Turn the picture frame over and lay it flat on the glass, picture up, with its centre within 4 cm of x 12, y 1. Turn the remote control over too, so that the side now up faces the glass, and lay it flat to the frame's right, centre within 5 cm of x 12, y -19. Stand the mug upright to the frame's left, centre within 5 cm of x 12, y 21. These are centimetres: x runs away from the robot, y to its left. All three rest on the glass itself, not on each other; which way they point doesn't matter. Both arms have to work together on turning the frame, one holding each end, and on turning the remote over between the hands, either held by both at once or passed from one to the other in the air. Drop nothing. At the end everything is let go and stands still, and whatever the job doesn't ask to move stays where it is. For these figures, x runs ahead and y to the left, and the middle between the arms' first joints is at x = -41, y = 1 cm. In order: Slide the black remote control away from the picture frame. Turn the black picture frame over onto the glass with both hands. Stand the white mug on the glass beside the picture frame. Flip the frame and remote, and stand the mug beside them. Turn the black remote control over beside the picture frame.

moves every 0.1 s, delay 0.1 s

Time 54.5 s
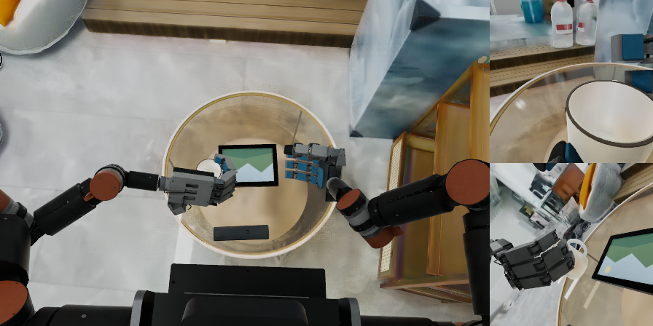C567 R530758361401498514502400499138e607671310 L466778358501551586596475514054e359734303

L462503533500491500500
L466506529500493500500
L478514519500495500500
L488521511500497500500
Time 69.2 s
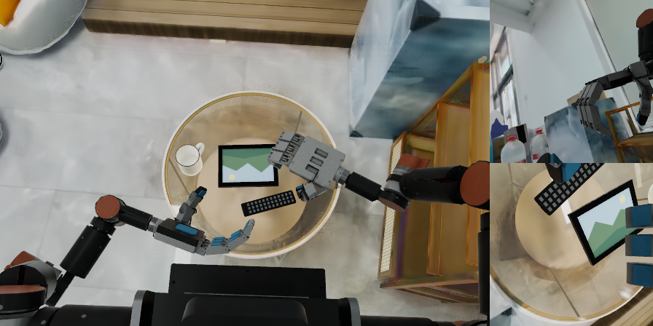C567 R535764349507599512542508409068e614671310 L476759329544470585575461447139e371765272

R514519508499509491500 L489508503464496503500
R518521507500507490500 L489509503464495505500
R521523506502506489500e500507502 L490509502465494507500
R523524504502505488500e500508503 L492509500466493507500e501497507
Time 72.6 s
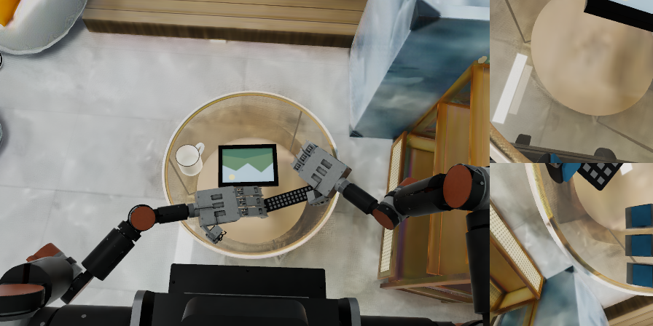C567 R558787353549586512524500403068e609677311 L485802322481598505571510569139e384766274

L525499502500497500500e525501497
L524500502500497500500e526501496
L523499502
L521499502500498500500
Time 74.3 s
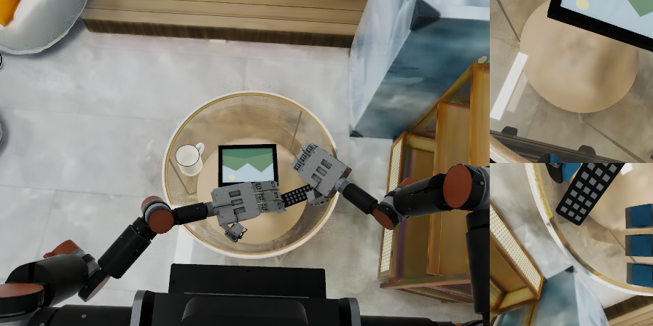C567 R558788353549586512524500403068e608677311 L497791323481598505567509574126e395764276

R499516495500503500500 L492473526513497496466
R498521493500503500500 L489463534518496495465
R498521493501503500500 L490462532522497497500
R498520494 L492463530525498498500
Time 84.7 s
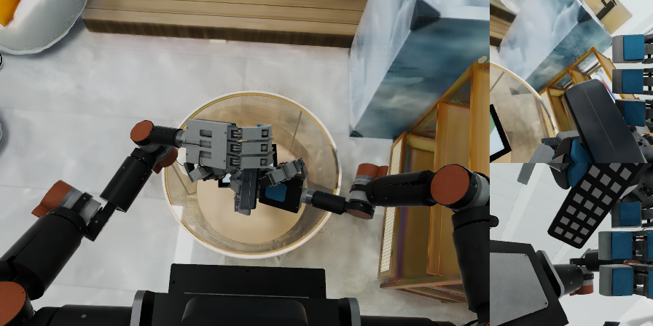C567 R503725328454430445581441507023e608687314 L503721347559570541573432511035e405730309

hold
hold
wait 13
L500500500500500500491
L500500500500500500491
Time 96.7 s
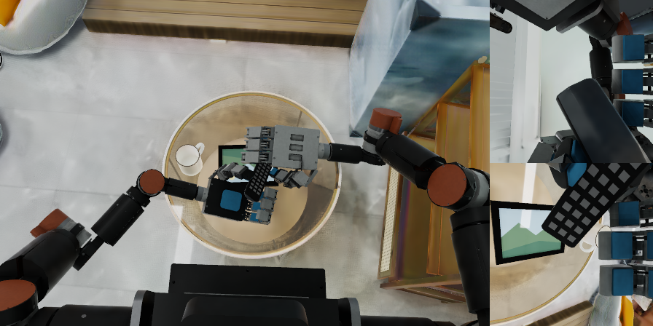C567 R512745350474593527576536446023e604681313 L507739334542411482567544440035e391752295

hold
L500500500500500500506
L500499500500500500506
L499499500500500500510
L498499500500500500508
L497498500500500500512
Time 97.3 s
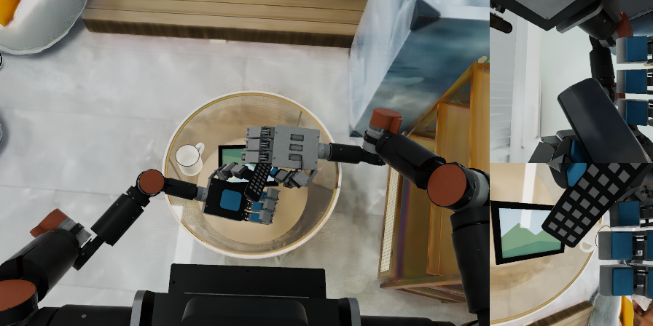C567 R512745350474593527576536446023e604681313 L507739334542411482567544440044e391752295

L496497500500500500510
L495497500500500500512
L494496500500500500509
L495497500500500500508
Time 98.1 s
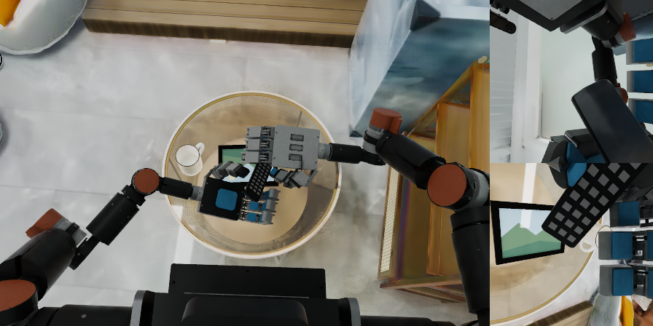C567 R512745350474593527576536446023e604681313 L504737334543411483567544440064e388752295

hold
L497503500
L495506499
R501499500 L491513497
R502498500 L487519496
R503496501 L484518496
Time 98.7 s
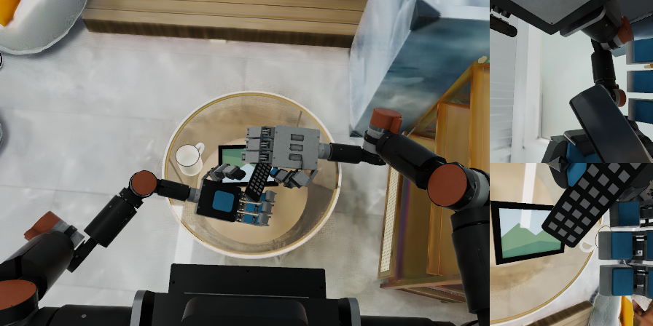C567 R512745350474593527576536446023e604680313 L501741333542411482567544440064e386754293

R504495502 L481516496
R507499505499503498500 L474509496
R510503507498505496500 L469502496
R514508510498509494500 L469499496
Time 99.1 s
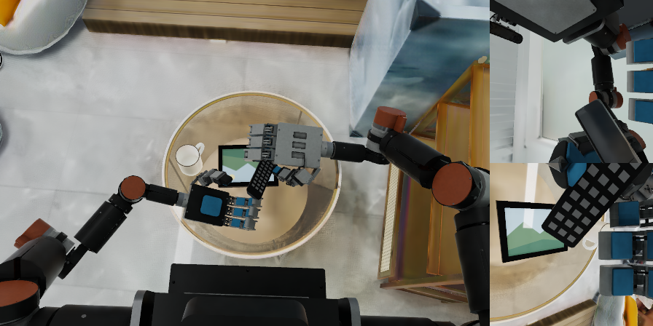C567 R514744352477594526575534444023e606678312 L491746332542411483567544440064e378757289

R517514514497513492500 L468497496
R518518515496514492500 L476497497
R519521516496515492500 L483499498
R520523515495516493500 L491500499e497503495
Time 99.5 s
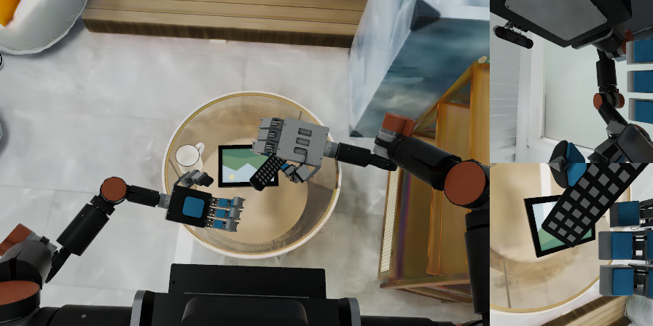C567 R522751358493597524566523428023e609674311 L479745331542411483567544440064e369757287

R519523514495516493500 L498500499e502503497
R519521513495515492500
R519518512495514492500
R519514512496514492500
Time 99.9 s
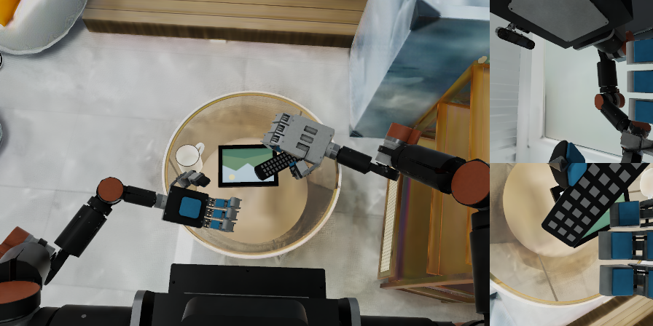C567 R530761364510598517548510413023e612673311 L478745330542411483567544440064e368757286

R520511512496513492500e507495499
R521509512497513492500e506496499
R521508514498513491500
R522514513497512491500
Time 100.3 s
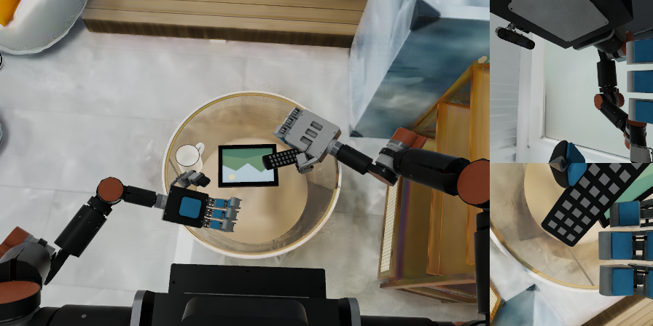C567 R540766370525596508530500405023e613671310 L478745330542411483567544440065e368757286

R524519512497513490500
R524525507497511490500
R523530503496510491500
R522533499495509491500
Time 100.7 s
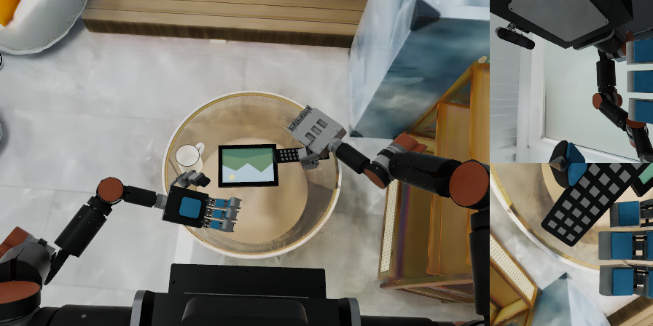C567 R551775374540592497511492401023e609672310 L478745330542411483567544440065e368757286

R520534495495507491500
R516533494496505493500e495518504
R511530494496504495500e498520505
R506527496497503498500
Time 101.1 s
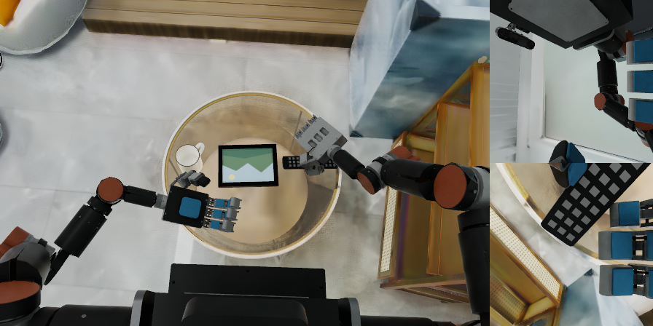C567 R559789372550586486500484401023e605679312 L478745330542411483567544440065e368757286

R502524499
R501519499
R500515499
R500509500
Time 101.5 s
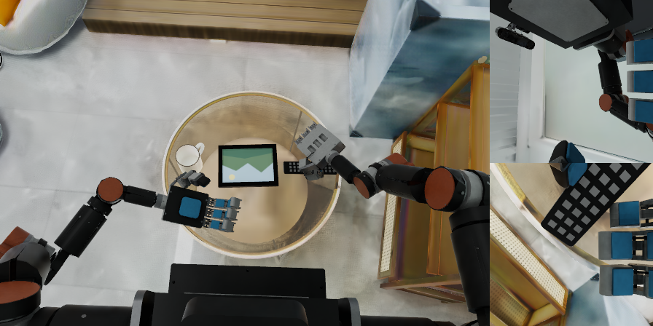C567 R560799371550585484498483401023e604686313 L478745330542411483567544440065e368757286

R500506499
R500503500
R500502500
hold
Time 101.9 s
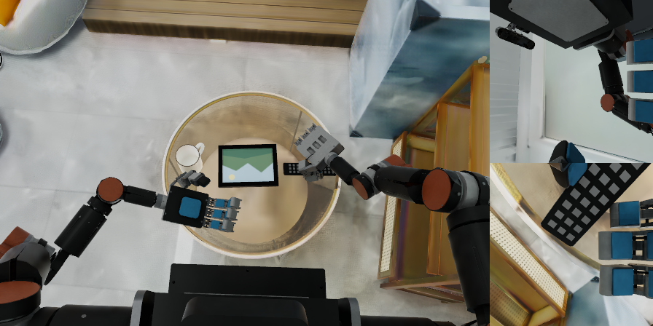C567 R560801371550585484498483401023e603688313 L478745330542411483567544440065e368757286

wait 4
R499501500
R499502500
R499502500
R499502500
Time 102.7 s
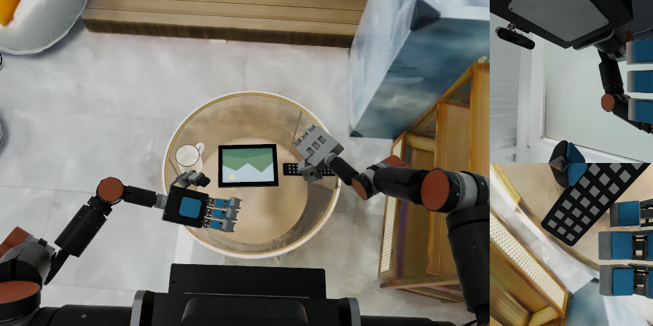C567 R559801371550585484498483401023e603689313 L478745330542411483567544440065e368757286

R499502500
hold
hold
hold
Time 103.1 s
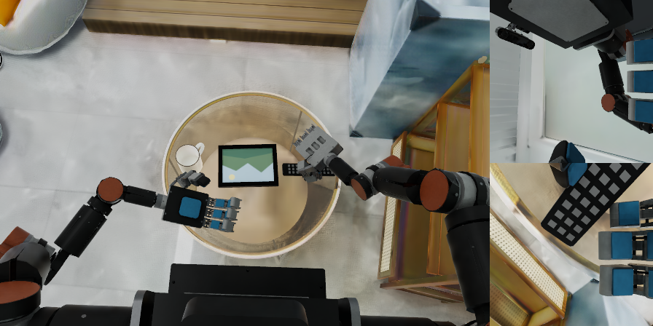C567 R559802371550585484498483401023e603689313 L478745330542411483567544440065e368757286

hold
R499500500500500500506
R500500500500500500506
hold
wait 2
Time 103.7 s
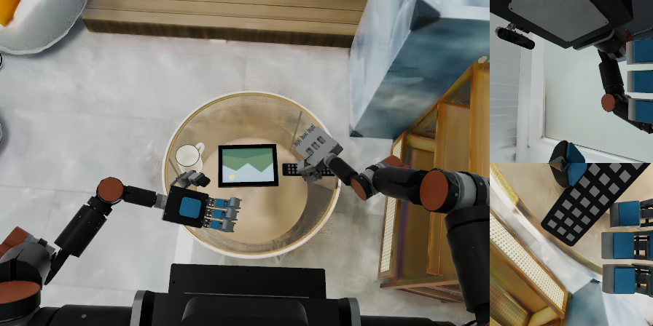C567 R559802371550585484498483401027e603690313 L478745330542411483567544440065e368757286

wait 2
R500500500500500500516
R500499500500500500516
R501498498500500500519
R501498497500500500516
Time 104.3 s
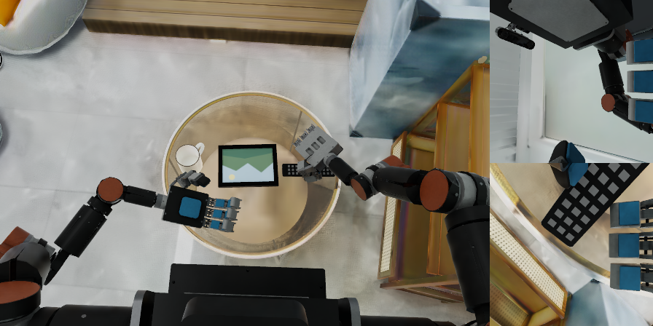C567 R559802371550585484498483401040e603689313 L478745330542411483567544440065e368757286

R502496497500500500521
R503494496500500500516
R502484497500500500512
R502475499500500500507
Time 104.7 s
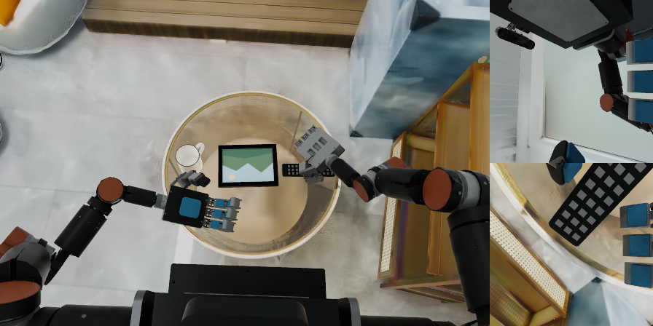C567 R560799370550585484498483402063e604685313 L478745330542411483567544440065e368757286

R504464499500500500506
R506458498
R505464499
R504473499
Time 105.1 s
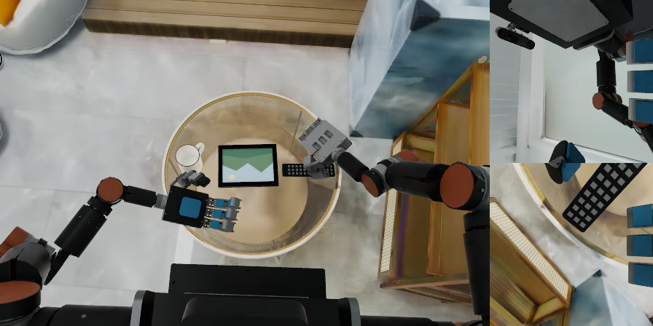C567 R562785368550585484498482402070e606673310 L478745330542411483567544440065e368757286

R502486499e508491498
R501496500e506499500
hold
hold
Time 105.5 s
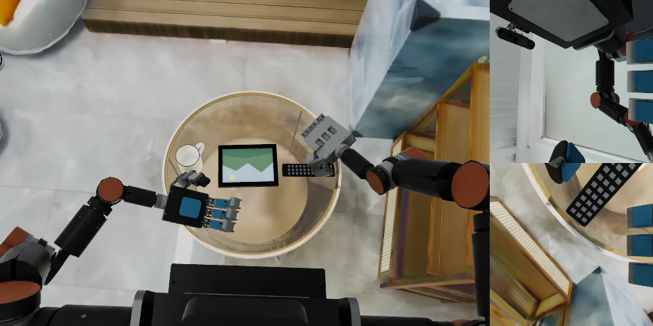C567 R562779368550585484498483402070e609669309 L478745330542411483567544440065e368757286

hold
hold
hold
hold
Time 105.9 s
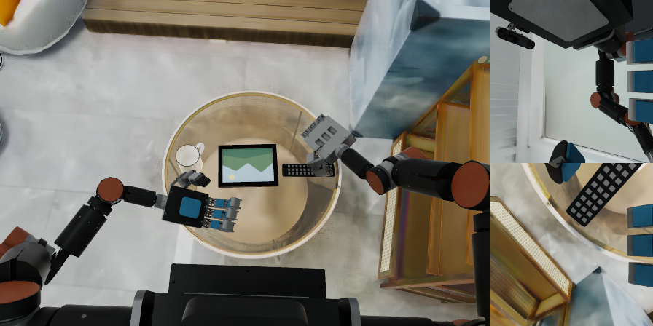C567 R562779368550585484498483402070e609669309 L478745330542411483567544440065e368757286

hold
hold
hold
hold
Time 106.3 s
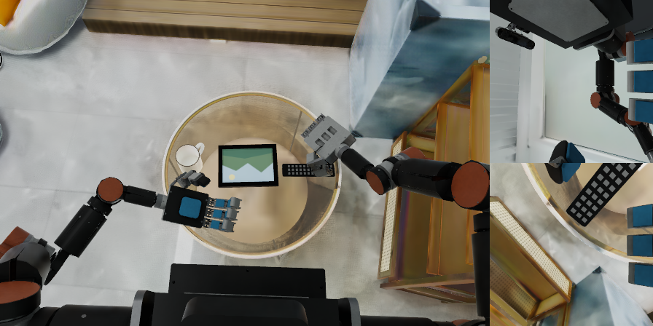C567 R562779368550585484498483402070e609669309 L478745330542411483567544440065e368757286

hold
hold
hold
hold
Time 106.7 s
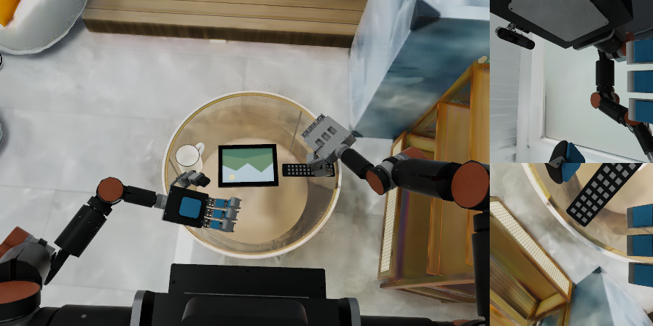C567 R562780368550585484498483402070e609669309 L478745330542411483567544440065e368757286

done
